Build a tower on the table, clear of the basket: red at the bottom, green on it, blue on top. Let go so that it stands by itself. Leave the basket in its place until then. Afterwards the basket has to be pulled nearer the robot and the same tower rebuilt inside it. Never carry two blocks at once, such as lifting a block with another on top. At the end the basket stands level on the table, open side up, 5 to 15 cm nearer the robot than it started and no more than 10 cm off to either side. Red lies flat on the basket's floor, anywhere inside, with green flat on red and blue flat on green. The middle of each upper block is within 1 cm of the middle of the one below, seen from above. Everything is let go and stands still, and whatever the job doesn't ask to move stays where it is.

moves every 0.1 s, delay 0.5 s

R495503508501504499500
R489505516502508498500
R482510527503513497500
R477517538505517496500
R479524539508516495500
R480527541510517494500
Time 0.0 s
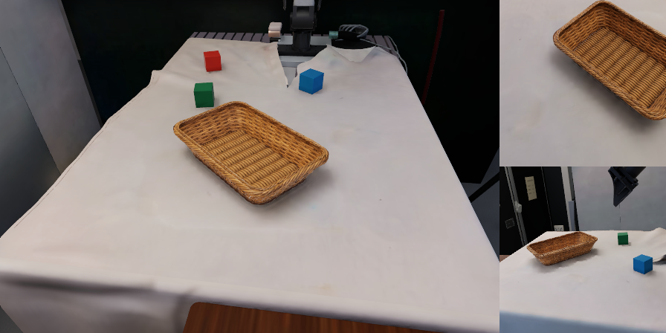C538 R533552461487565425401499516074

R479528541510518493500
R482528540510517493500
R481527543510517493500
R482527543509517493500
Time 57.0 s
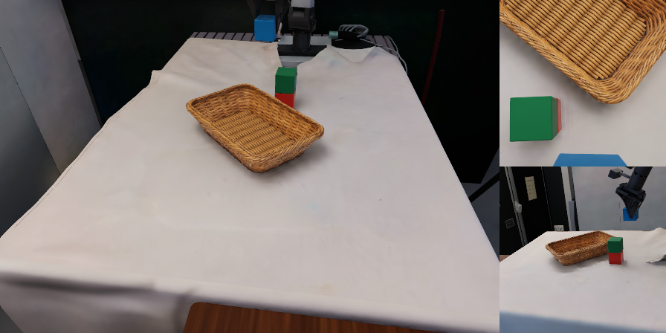C538 R514570475485588454404499529044

R489519486495496502490
R490516487495497502490
R490518488495497502490
R493518492496498501490
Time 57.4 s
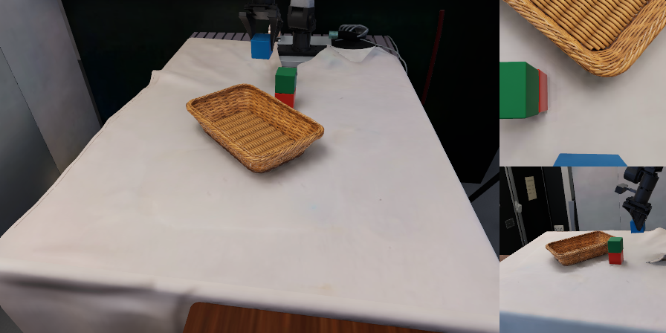C538 R512585482489590458403500526044

R494514493497498501490
R494508492497498501490
R494506493497498501490
R496506495497498501490
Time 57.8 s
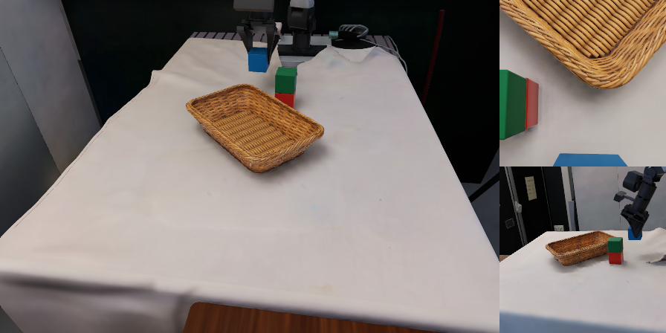C538 R509592479488589456403499524044

R497507497498498500490
R497508497
R497508497
R497505497
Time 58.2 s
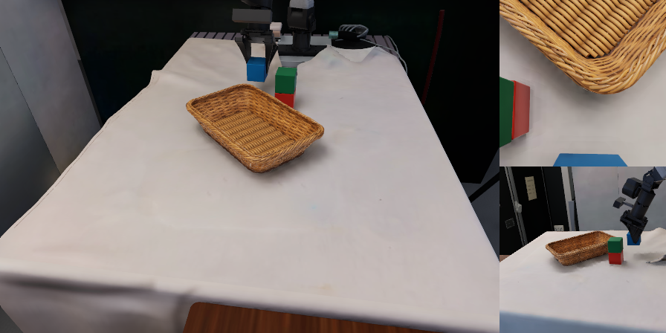C538 R508598478488589455403499524044

R498502498
R498500498
R499499499
hold
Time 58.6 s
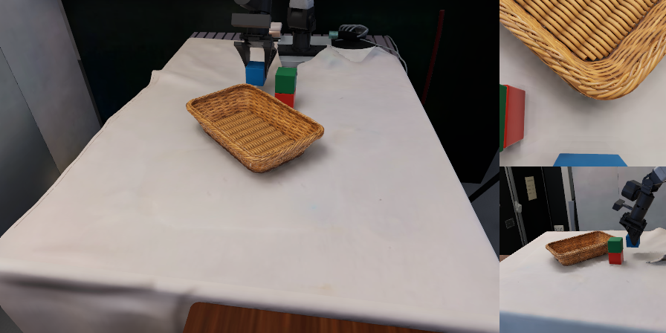C538 R508600477488588455403499524044

hold
hold
hold
hold
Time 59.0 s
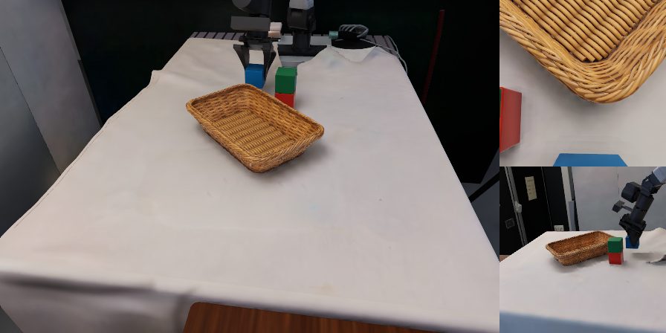C538 R507602476488588454403499524044

hold
hold
R498507498
R497515497
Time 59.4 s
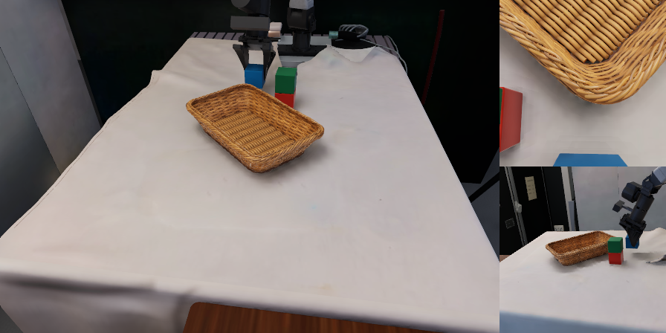C538 R507602476489588453403500523044

R496521496
R495523496
R495517495
R494511494
R495505494497500501531
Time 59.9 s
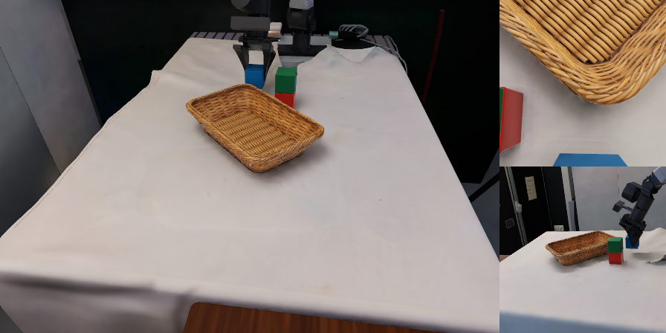C538 R507602476489588453402500522044

R496503495498500501531
R498503497499500500526
R500502499500500500505
R500502500
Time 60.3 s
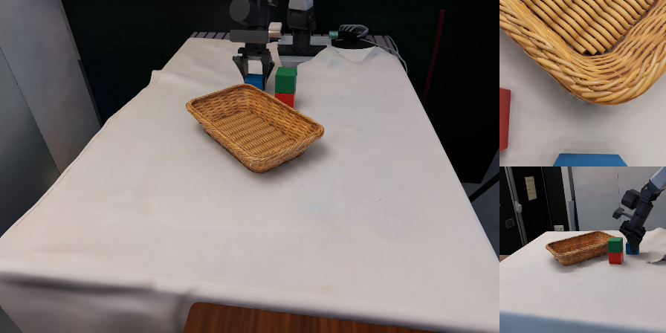C538 R506609476490589455403500522044

R500502500
R500502500
R501492500
R501480500
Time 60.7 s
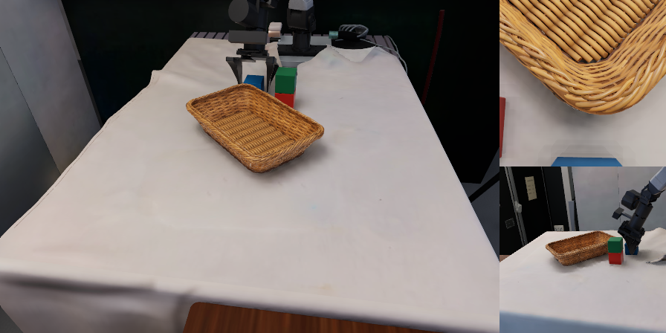C538 R505610475489587452403500522075

R500458500
R499436499
R500419497
R505415500
